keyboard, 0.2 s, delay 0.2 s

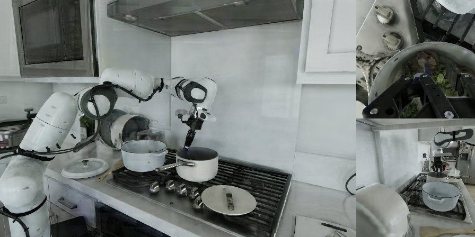R 36 319 975, -34 94 -3, 9 6 99, 27. Camera 489, 0 17 99, 100 0 0

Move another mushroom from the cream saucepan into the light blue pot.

> f4
